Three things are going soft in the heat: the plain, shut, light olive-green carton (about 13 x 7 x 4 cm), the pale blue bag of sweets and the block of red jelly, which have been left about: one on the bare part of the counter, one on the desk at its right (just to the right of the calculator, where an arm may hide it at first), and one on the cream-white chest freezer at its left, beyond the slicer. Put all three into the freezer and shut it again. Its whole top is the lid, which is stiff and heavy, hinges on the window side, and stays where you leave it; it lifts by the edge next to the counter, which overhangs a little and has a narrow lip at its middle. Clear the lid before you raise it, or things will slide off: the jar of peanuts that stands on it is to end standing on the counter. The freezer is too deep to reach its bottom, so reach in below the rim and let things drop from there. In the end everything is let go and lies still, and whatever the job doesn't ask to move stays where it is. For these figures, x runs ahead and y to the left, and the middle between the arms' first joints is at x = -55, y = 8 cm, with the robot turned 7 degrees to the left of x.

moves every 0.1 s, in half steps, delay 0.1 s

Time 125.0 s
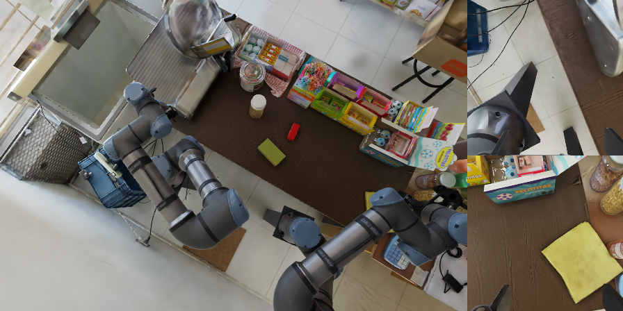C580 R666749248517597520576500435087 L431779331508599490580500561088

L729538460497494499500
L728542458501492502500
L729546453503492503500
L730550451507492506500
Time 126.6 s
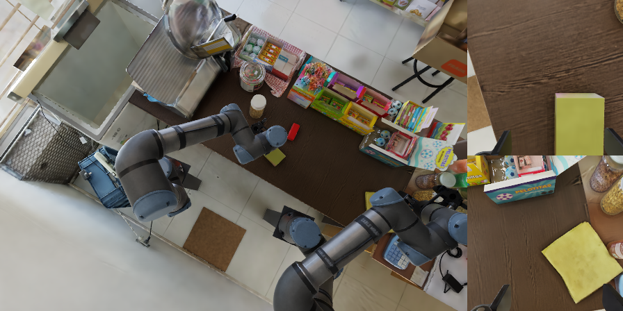C580 R666749248517597520576500435087 L538803311494600506571500570088

L589528480507498508500
L557518486504498505500
L532512494
L516506498
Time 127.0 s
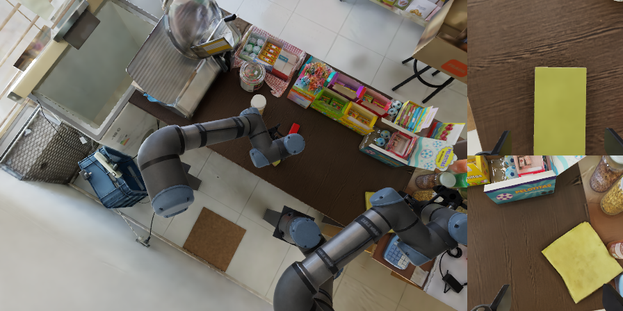C580 R666749248517597520576500435087 L550807308490599509571500571088

L508504499
L504502500
hold
hold
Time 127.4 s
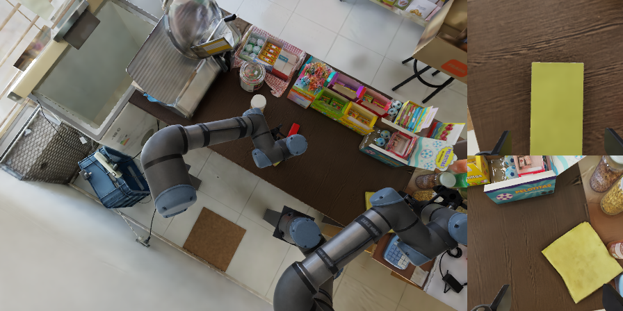C580 R666749248517597520576500435087 L551807308490599509570500571088

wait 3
L498512501500502500500
L497524503
L497556508500506500500
L494586511500510500500
L492598514500508500500
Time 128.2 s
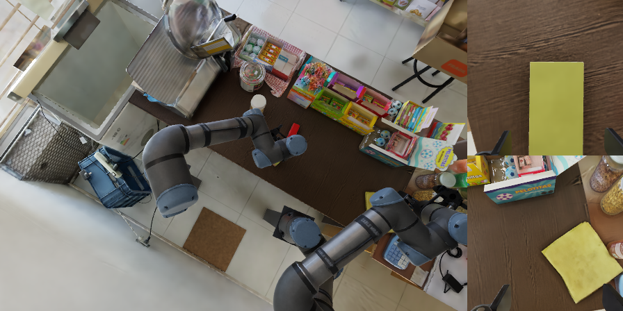C580 R666749248517597520576500435087 L551810308490599509571500570088

L490600513500506500500
L491588510
L490574508
L493552505
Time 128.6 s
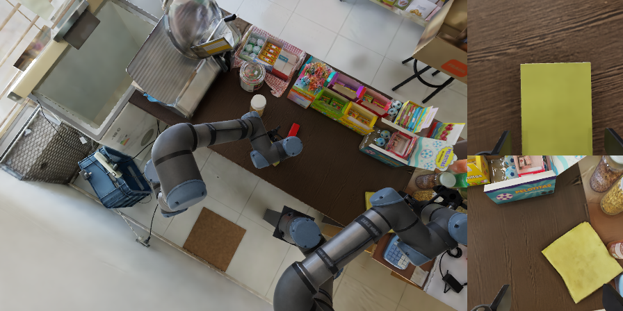C580 R666749248517597520576500435087 L550821310491599510573500568088

L495532504
L497518503
L496510501
L498504501
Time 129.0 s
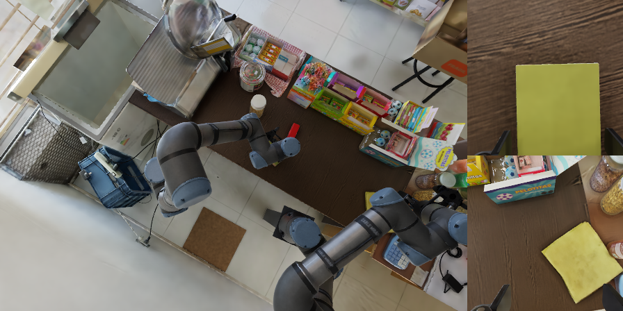C580 R666749248517597520576500435087 L550826310491599510573500568088

hold
hold
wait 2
L500502500500500500460
L500502500500500500460
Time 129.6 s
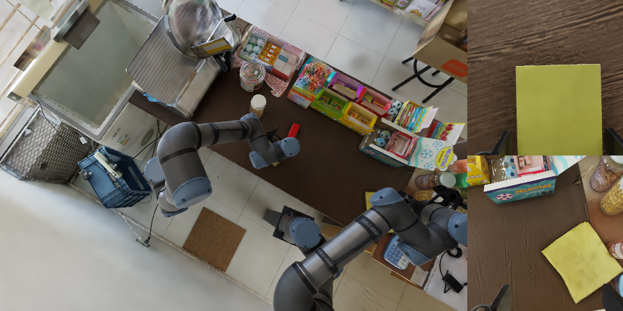C580 R666749248517597520576500435087 L550826310490599510573500568088

L500502500500500500460
hold
L500500500500500500460
L500498500500500500460
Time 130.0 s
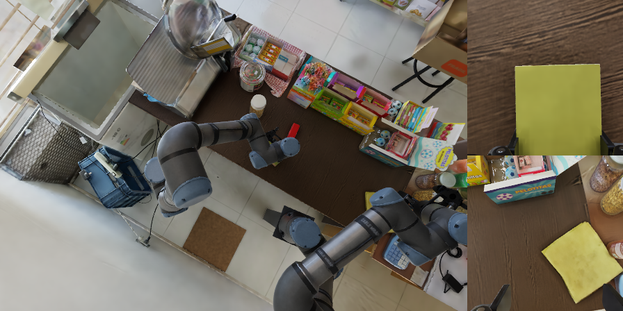C580 R666749248517597520576500435087 L550827310491599510573500568068

L500498500500500500460
L500486500500500500460
L500472500
L490432502
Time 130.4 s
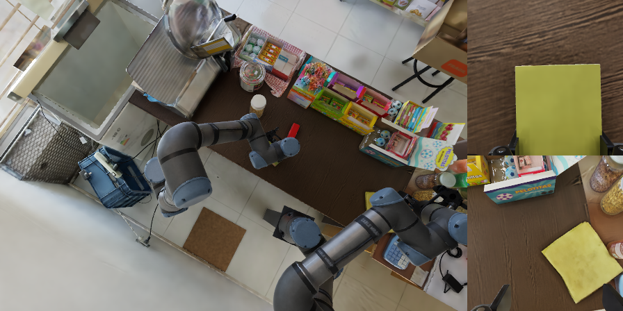C580 R666749248517597520576500435087 L549826310490599510573501568068

L487396505
L456356513499498496490
L428330520496496495490
L391322528494492491490
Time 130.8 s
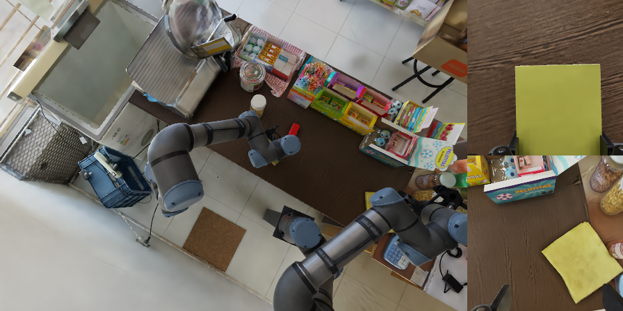C580 R666749248517597520576500435087 L547816311490599509573501568068

L362324532493490492490
L335340539493488492490
L317354542493488492490
L301374546493486492490
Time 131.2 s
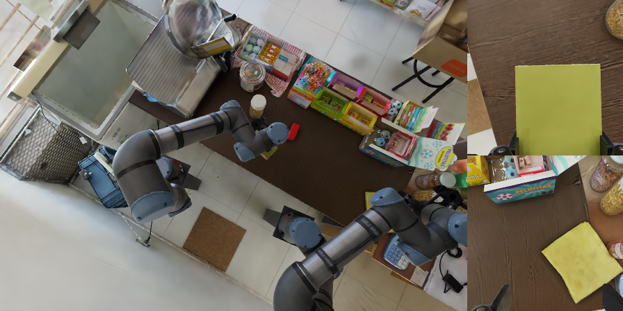C580 R666749248517597520576500435087 L532795315493600507571500571068

L291390548493486492490
L285406548494486491490
L281416549495486493490
L276428549495486493490
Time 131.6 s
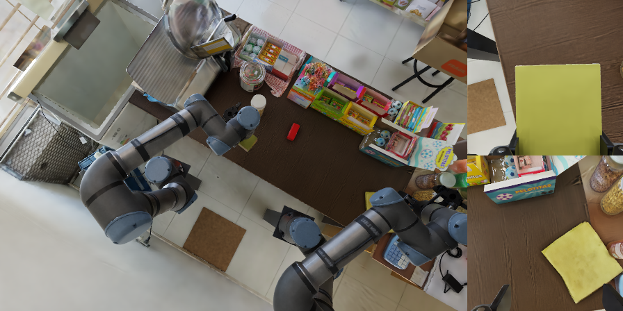C580 R666749248517597520576500435087 L507781322496600503566500575068

L275434550496486495490
L272440549496486495490
L271444547496486495490
L270450543499486496490
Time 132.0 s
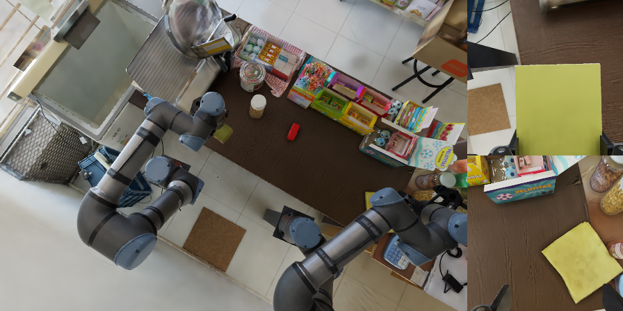C580 R666749248517597520576500435087 L480772329498600501562500579068

L271452540499486496490
L269456537499486498490
L270458532499488498490
L266462527503490501490
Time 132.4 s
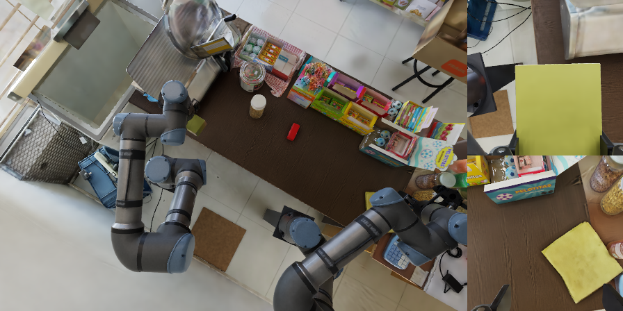C580 R666749248517597520576500435087 L452767335499600500557501582068

L264466524503490503490
L260478519507494508490
L260488517510496513490
L258502518512498521490
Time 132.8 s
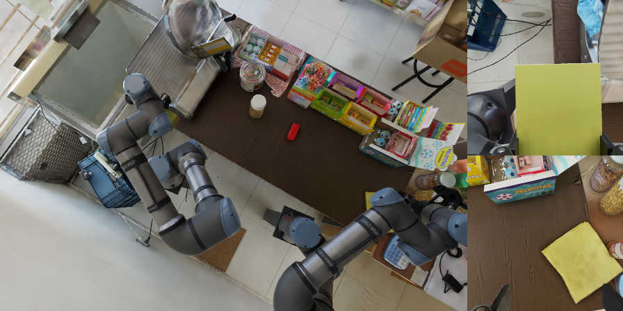C580 R666749248517597520576500435087 L424763339498600501554500584068

L255512523517498526490
L258524528519498531490
L258532535519498533490
L262544544520500535490
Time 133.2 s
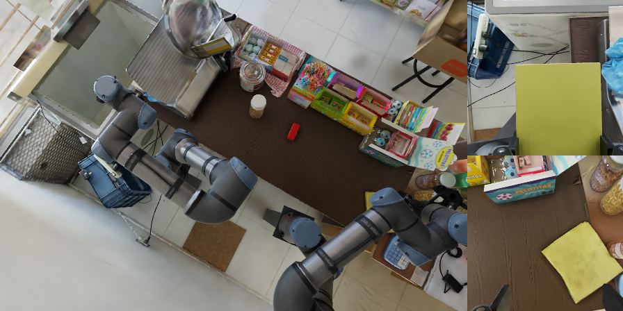C580 R666749248517597520576500435087 L395764342489599508553500585068

L265552551520500535490
L272566559519502533490
L279576565519502531490
L288592572518504529490
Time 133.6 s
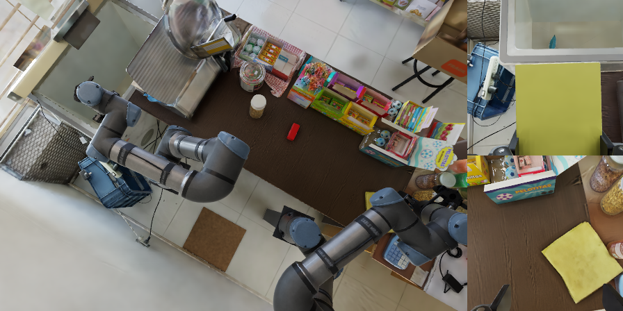C580 R666749248517597520576500435087 L366770348475596516553500585068

L297606580517504528490
L313622586516506524490
L326636592514506520490
L342652596510508515490
